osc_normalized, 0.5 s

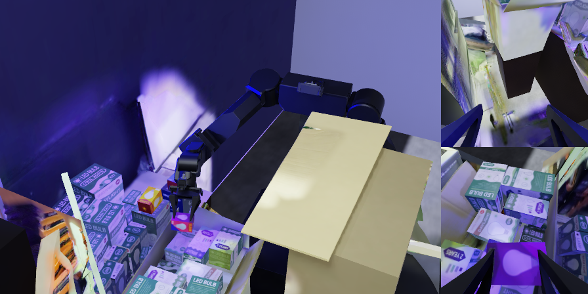R 829 -222 352, 74 21 -63, 28 -96 1, 48. L 377 57 172, 82 -36 -45, -41 -91 -1, 74. Base. Camera 1877 346 1427, -76 -32 -56, -39 92 0

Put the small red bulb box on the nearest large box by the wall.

[-0.187, -0.331, 0.044, 0.016, -0.042, -0.121, 0.16, 0.000, 0.000, 0.000, 0.000, 0.000, 0.000, -0.51, 0.000, 0.000, 0.000]
